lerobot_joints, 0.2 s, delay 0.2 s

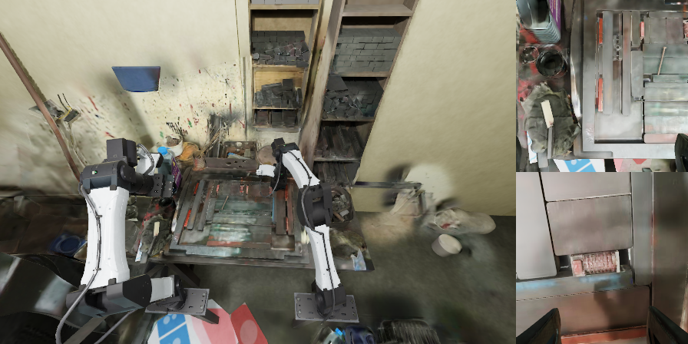R joints 17 140 131 -74 -7 -68, 474 -90 76, 8 16 -98, 99 -8 7, 56. L joints 14 76 98 -83 7 12, 275 305 316, 49 0 -87, 0 -100 0, 98. Camera -109 -42 885, 63 4 -78, 4 -100 -1
{"right_j1.pos": 17.2, "right_j2.pos": 140.5, "right_j3.pos": 131.2, "right_j4.pos": -73.9, "right_j5.pos": -7.2, "right_j6.pos": -68.0, "right_grip.pos": 57, "left_j1.pos": 13.6, "left_j2.pos": 76.1, "left_j3.pos": 97.8, "left_j4.pos": -83.1, "left_j5.pos": 6.5, "left_j6.pos": 11.7, "left_grip.pos": 100}

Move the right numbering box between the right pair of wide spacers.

{"right_j1.pos": 18.1, "right_j2.pos": 142.8, "right_j3.pos": 133.8, "right_j4.pos": -73.6, "right_j5.pos": -8.6, "right_j6.pos": -69.7, "right_grip.pos": 57, "left_j1.pos": 13.6, "left_j2.pos": 76.1, "left_j3.pos": 97.8, "left_j4.pos": -83.1, "left_j5.pos": 6.5, "left_j6.pos": 11.7, "left_grip.pos": 100}
